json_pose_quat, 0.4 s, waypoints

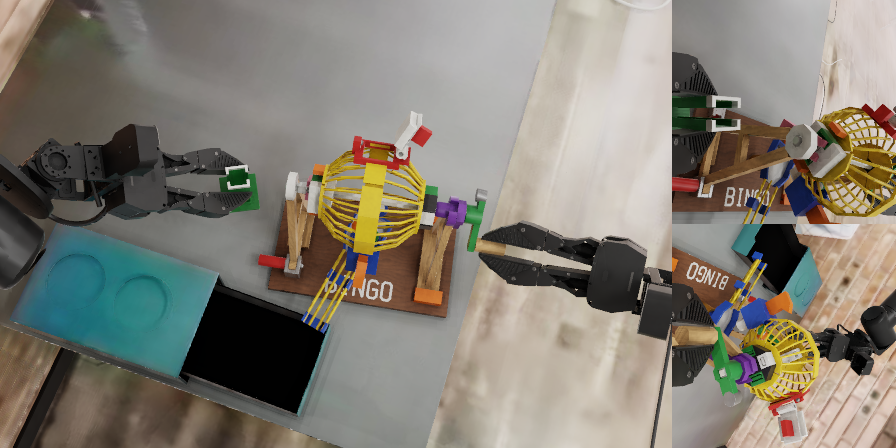R 417 -155 177, 33 90 -29, 85 -15 50, 17. L 517 169 149, 24 -75 -62, -97 -14 -21, 28. Camera 154 42 1013, 33 0 -94, -1 -100 0
{"right": {"position": [0.417, -0.155, 0.177], "rotation": [0.195, -0.510, -0.622, -0.561], "gripper": 0.017}, "left": {"position": [0.517, 0.169, 0.149], "rotation": [0.208, 0.651, -0.622, 0.383], "gripper": 0.028}}

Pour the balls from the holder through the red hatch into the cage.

{"right": {"position": [0.416, -0.155, 0.177], "rotation": [0.194, -0.512, -0.623, -0.558], "gripper": 0.011}, "left": {"position": [0.499, 0.200, 0.085], "rotation": [0.259, 0.736, -0.482, 0.398], "gripper": 0.000}}
